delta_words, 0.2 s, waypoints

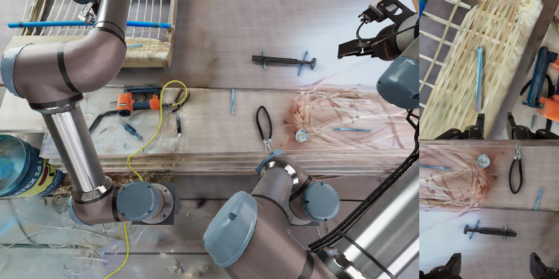R 394 499 412, -2 88 48, -100 -1 -2, 88. L -434 797 752, -3 98 -18, 35 -15 -92, 30. Camera 999, 0 95 32, 100 0 0

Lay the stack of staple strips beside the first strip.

L left 32 down 5 away 11 cw 1 open 1
